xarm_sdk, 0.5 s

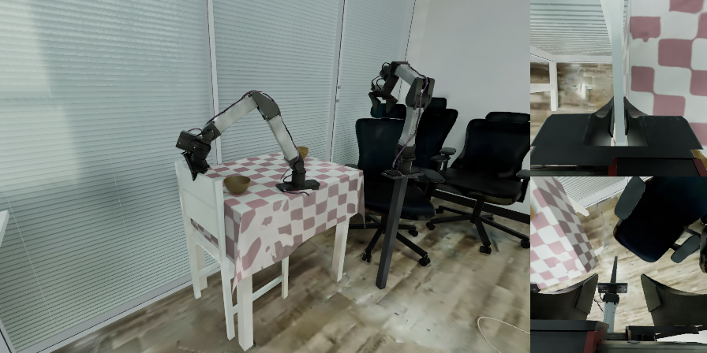R 272 -353 309, 47 0 -88, 1 -100 1, 87. L 133 754 57, 68 25 -69, 36 -93 2, 15. Camera -967 801 434, 89 -31 -33, -32 -95 1
right.set_servo_cartesian([272.4, -352.7, 309.4, 179.5, -27.8, 0.7])
right.set_gripper_position(850)
left.set_servo_cartesian([133.5, 754.0, 56.5, 178.7, -46.3, 22.1])
left.set_gripper_position(144)

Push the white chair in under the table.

right.set_servo_cartesian([272.4, -352.7, 309.5, 179.5, -27.8, 0.7])
left.set_servo_cartesian([108.3, 768.6, 58.5, 181.1, -46.6, 19.1])
left.set_gripper_position(0)
